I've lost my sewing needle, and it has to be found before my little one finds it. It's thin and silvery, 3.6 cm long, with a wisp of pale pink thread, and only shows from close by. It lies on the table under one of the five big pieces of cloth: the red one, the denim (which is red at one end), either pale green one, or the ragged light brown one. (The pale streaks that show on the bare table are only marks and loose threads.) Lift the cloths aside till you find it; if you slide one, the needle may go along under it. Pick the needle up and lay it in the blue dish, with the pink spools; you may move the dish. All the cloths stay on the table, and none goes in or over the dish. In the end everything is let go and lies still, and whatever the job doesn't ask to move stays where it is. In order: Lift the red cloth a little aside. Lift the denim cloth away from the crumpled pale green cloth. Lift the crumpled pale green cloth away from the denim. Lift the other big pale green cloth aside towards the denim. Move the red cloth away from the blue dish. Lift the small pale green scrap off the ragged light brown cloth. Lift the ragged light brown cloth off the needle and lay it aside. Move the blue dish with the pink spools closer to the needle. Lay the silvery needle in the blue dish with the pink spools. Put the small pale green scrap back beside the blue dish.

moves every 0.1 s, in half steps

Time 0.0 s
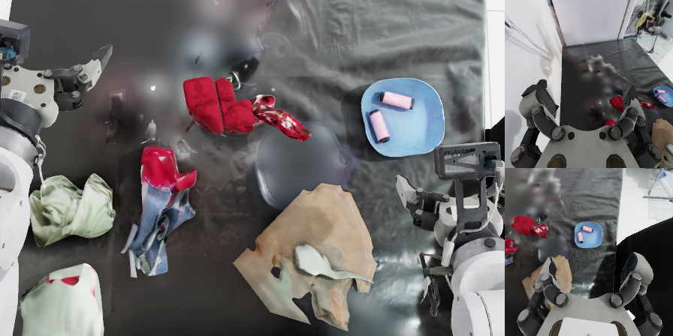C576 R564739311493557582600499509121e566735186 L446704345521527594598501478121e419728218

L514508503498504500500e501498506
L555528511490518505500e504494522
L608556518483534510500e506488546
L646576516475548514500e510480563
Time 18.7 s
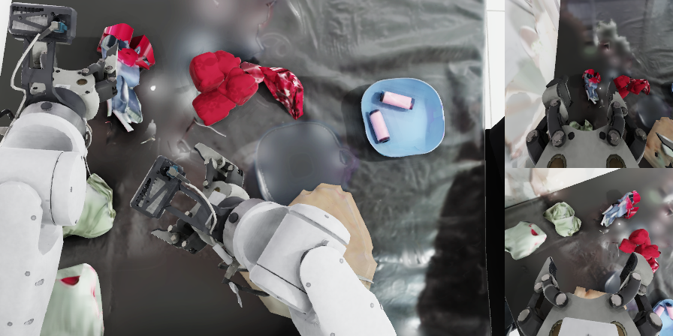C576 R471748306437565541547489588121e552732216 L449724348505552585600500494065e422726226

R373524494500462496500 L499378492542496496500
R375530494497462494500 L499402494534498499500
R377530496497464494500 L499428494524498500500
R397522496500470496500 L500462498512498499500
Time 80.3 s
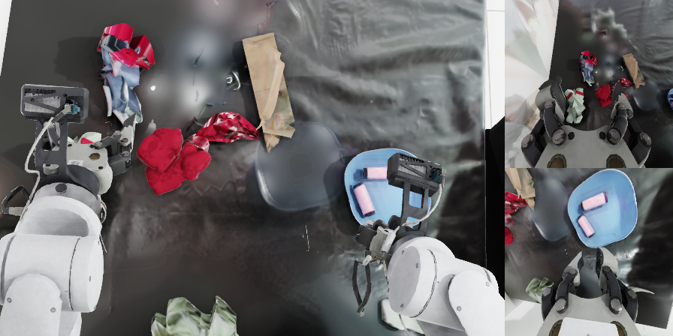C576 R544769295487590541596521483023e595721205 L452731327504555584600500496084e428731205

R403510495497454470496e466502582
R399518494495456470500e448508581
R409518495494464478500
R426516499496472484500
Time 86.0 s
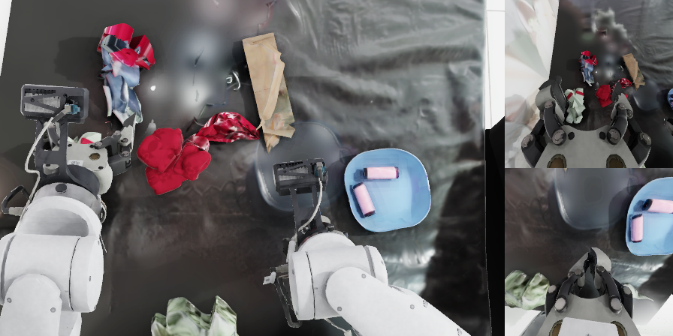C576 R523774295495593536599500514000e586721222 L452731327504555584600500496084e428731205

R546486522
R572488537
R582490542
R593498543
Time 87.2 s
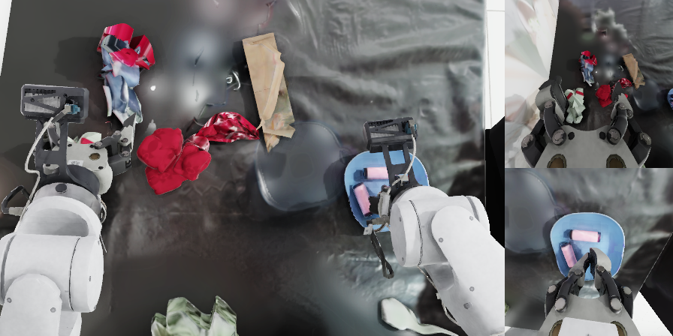C576 R553780310495593537599500514000e597715219 L452731327504555584600500496084e428731205

R499512494
R502504498
R502504498
R500504498
R500504498
R500504498
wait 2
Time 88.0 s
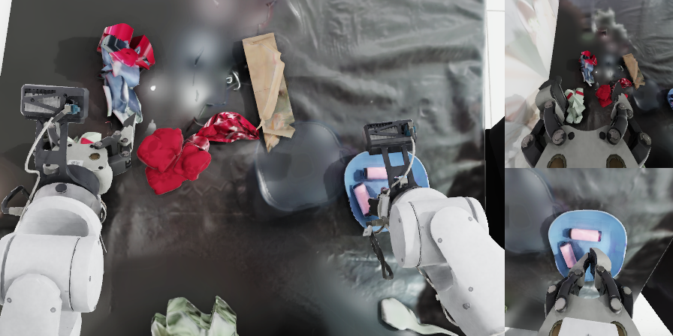C576 R553781310495593537599500514000e597716219 L452731327504555584600500496084e428731205

hold
hold
R500500500500500500514
R500500500500500500510
R500500500500500500506
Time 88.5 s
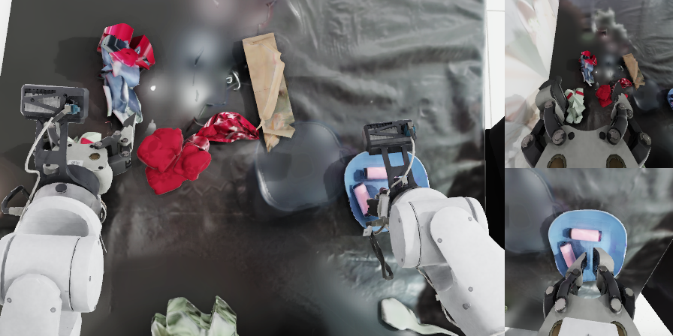C576 R553781310495593537599500514010e597716219 L452731327504555584600500496084e428731205

hold
hold
hold
R500478500
R500456500
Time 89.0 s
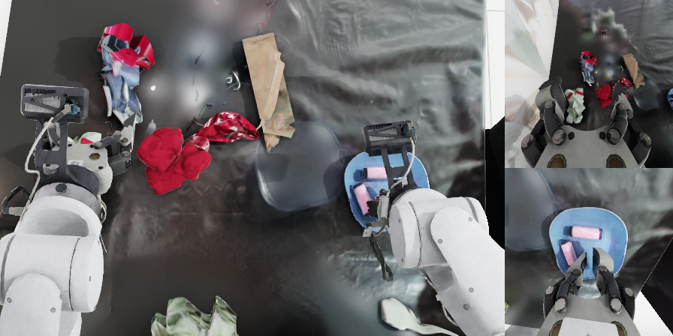C576 R553779309495593536599500514010e598715219 L452731327504555584600500496084e428731205

R502442500504496500504
R503442494504494502500
R505458465508476503515
R507472445515458505514
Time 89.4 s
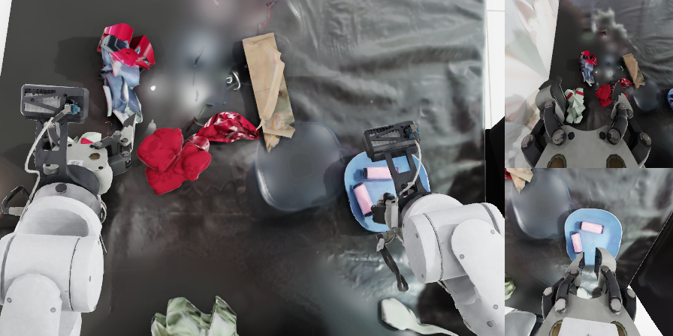C576 R552769305487591539596502528021e604710214 L452731327504555584600500496084e428731205

R514488420512452503521
R518490414512452503515
R517496408510452501519
R519502400506452497513
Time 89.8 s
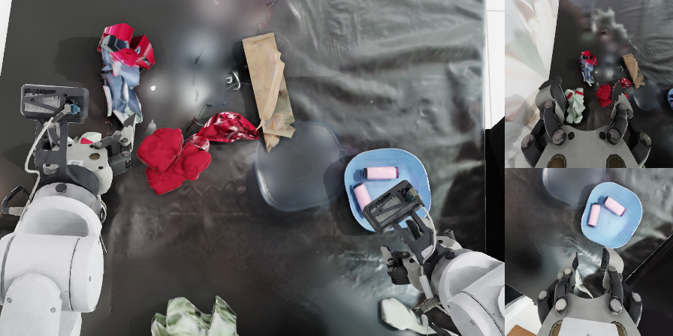C576 R552767288469586539579501561046e617698200 L452731327504555584600500496084e428731205

R518510394497450492514
R520514392493452489508
R515512410493462491508
R513512424493470493505
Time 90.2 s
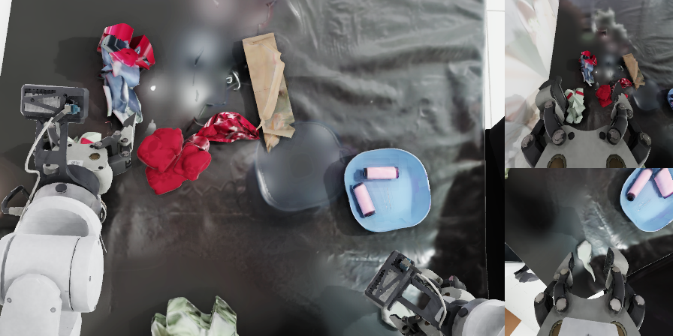C576 R553770269463589525557500582058e623685194 L452731327504555584600500496084e428731205

R508506461498484496500
R505504487
hold
hold
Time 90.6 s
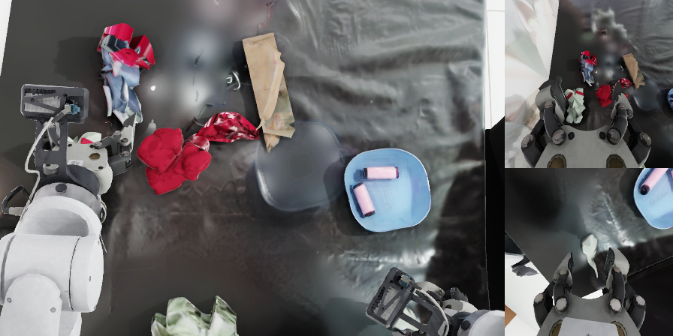C576 R554770266463590523553500585060e623683193 L452731327504555584600500496084e428731205

hold
R498520500495500492500
R496542500491500485500
R488544505495500490500
R487538507497500494500
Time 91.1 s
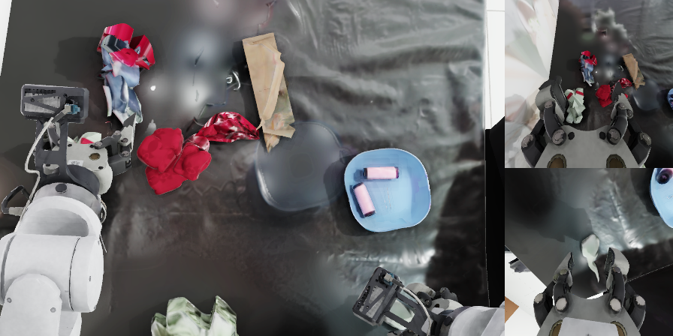C576 R554778265470594519552500585060e621691195 L452731327504555584600500496084e428731205

R492534505
R493530507
R496516504500500502460
R498504502500500500460
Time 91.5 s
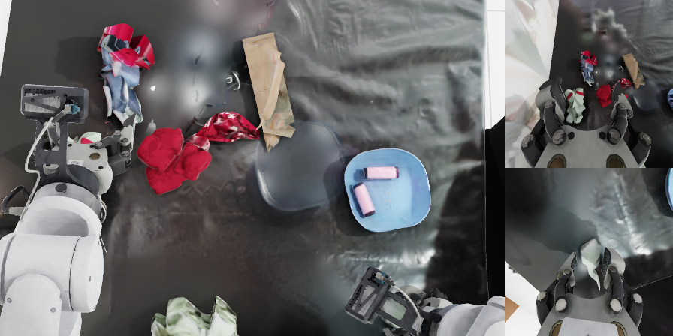C576 R553783266471594518552500585039e619695196 L452731327504555584600500496084e428731205

R500500502500502500460
R500500502500502500471
R500500502500500500471
R502500502500500500471
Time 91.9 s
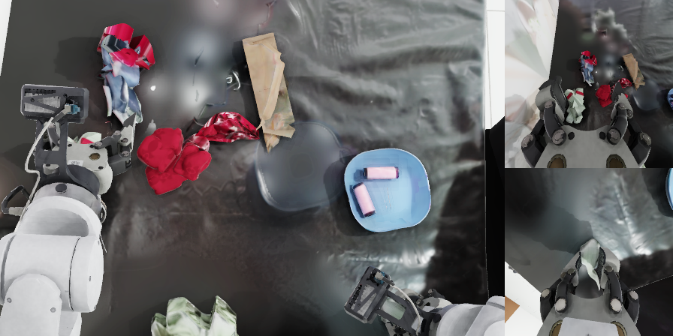C576 R553783266471594518553500585030e618696196 L452731327504555584600500496084e428731205

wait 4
R494480505
R489460509
R472452521
R462458528
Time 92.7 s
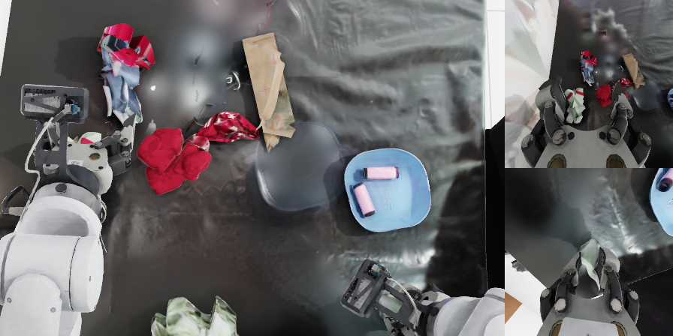C576 R550777268472594517553501585030e617697198 L452731327504555584600500496084e428731205

R439474538
R426490547
R416500550
R417500552
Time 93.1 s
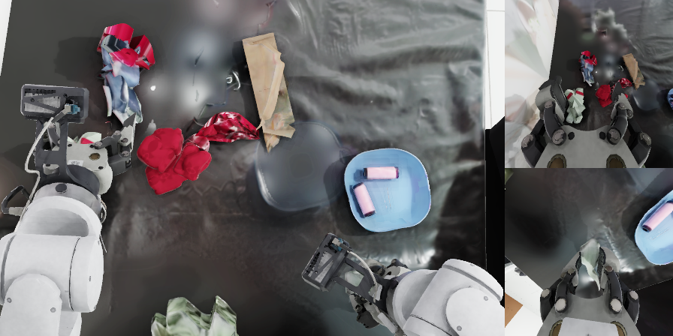C576 R537775276472594517553500585030e609708206 L452731327504555584600500496084e428731205

R420502550
R426506545
R443522534
R458534524
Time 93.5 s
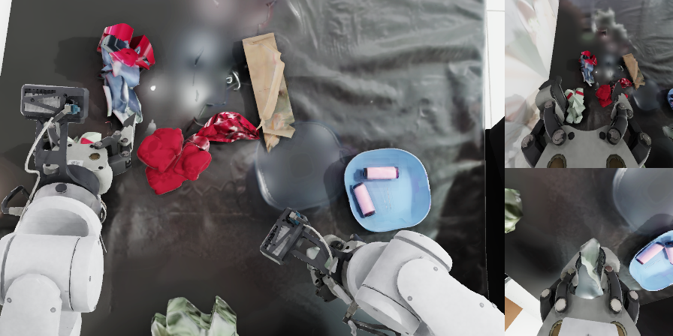C576 R525779285471594518553500585030e599716215 L452731327504555584600500496084e428731205

R473534513
R481526508
R490512503e497498510
R496504500e503494508
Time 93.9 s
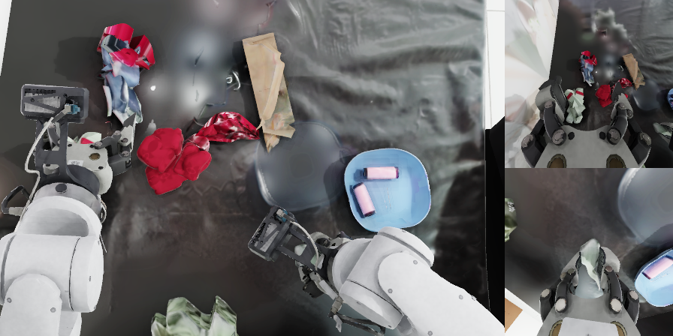C576 R521783286471594518553500585030e595718217 L452731327504555584600500496084e428731205

hold
hold
hold
R500500500500500500525
R500500500500500500525
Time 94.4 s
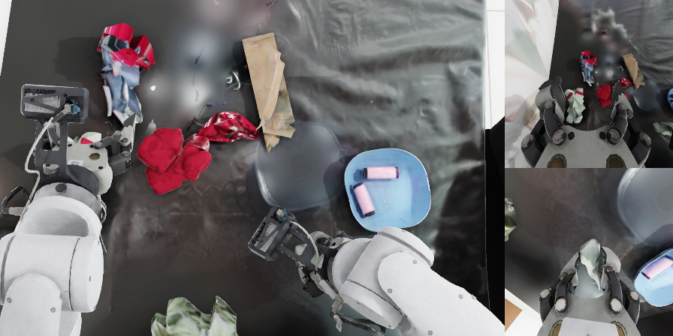C576 R522783286471594518553500585041e596717217 L452731327504555584600500496084e428731205

R500500500500500500520
R500500500500500500505
hold
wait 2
R502472500502500504500
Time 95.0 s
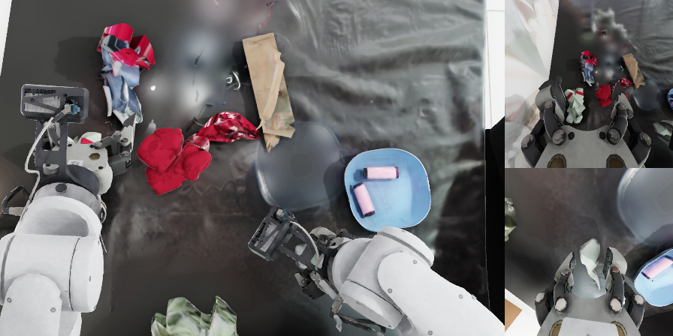C576 R522782286470594518553501585054e597717217 L452731327504555584600500496084e428731205

R504446498505500508500
R514426495509502511500
R523420488511502513500
R540418478514504517513
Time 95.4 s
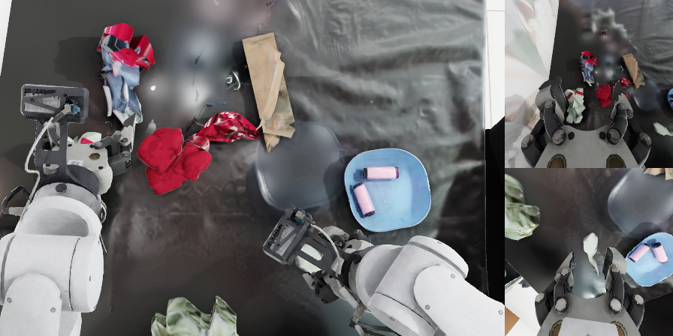C576 R524767284461589524554500584056e605711212 L452731327504555584600500496084e428731205

R553418471516506521513
R553438471512506517513
R548454473509504511507
R527478483504502504500
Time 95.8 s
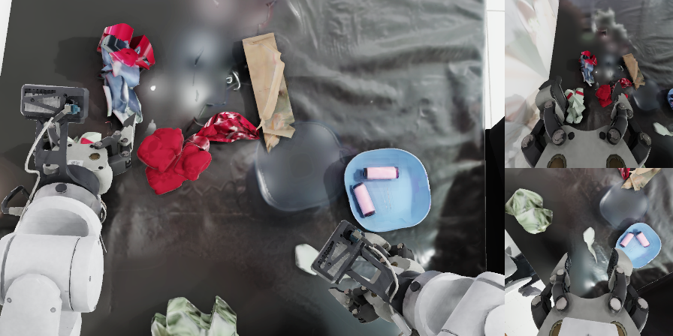C576 R532754280452581533557500582071e617699200 L452731327504555584600500496084e428731205

R513496491
R500500496
hold
hold
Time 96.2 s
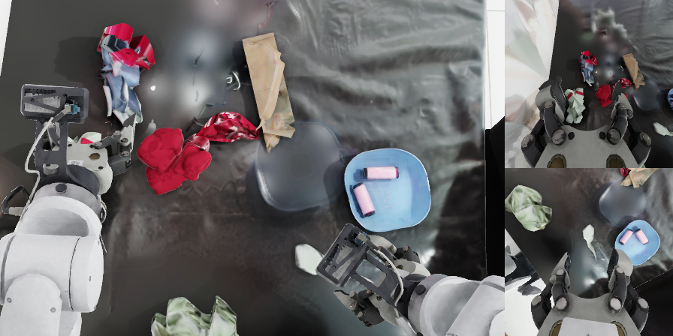C576 R533754279453582533557500582071e618697200 L452731327504555584600500496084e428731205

hold
hold
hold
hold
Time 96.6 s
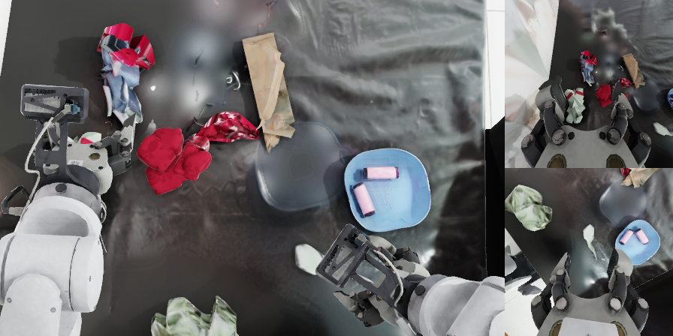C576 R533754279453582533557500582071e618697199 L452731327504555584600500496084e428731205

hold
hold
hold
hold
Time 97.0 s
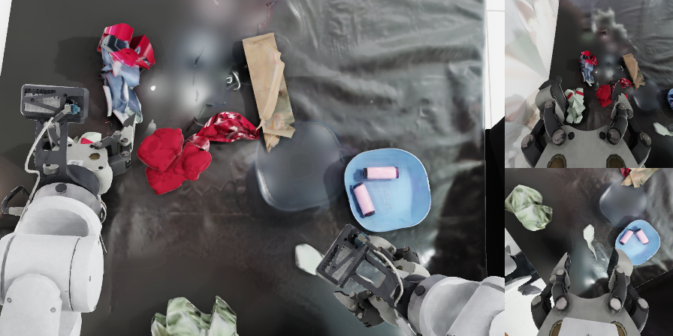C576 R533754279453582533557500582071e618697199 L452731327504555584600500496084e428731205

done
